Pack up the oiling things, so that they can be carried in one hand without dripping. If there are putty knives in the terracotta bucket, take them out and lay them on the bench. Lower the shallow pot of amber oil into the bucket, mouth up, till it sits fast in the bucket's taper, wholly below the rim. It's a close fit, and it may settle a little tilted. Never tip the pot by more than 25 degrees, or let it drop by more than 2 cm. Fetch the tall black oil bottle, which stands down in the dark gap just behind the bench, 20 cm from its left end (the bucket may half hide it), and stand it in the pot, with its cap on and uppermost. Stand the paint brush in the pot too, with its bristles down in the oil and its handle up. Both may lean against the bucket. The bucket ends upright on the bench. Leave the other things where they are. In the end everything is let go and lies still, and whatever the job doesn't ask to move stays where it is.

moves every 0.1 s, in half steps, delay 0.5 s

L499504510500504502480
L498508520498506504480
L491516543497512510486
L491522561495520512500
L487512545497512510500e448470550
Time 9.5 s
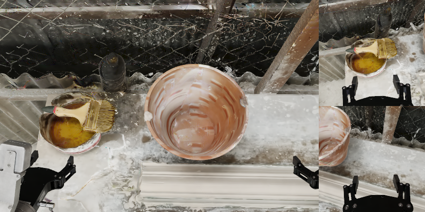C567 R581665291480558579597498526071e574659170 L444668292511559580599502485071e418657168

L487512545497516514500e444460555
L492522555495528518500
L486514547494528523500
L488508531494528523500
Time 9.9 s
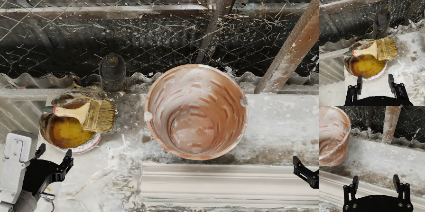C567 R581665291480558579597498526071e574659170 L444671298515561578597505477052e413655175

L493502519494530523500
L491502513494530523500
L493500513494530523500
L493502511494530523500
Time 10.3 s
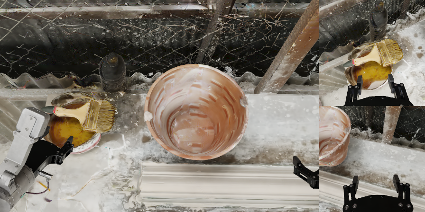C567 R581665291480558579597498526071e574659170 L443674308521566573591514462052e401646187

L493498513496530520500
L493500513494530521500
L493500513494528523500
L493498515496528522500
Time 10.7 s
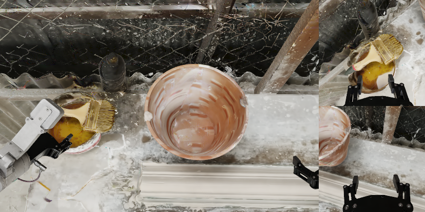C567 R581665291480558579597498526071e574659170 L443676311526573564577524441052e393635197

L493502519494530521500
L494502523494530521500
L494502527494530521500
L494504529494530521500
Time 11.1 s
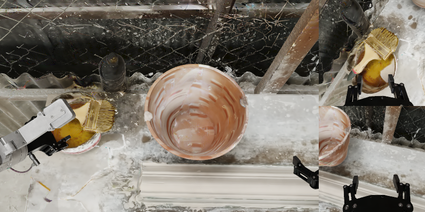C567 R581665291480558579597498526071e574659170 L442677312528579554560530426052e390626205

L492504531494530521500
L494504531493528519500
L496500520497516510500
L497500516499514510500
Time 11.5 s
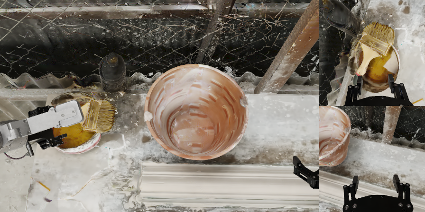C567 R581665291480558579597498526071e574659170 L441679315525587543533534412052e392619215

L495504516497518514500
L499502516495518512500e525474532
L497500512496510506500e514476521
L493500513499508508500
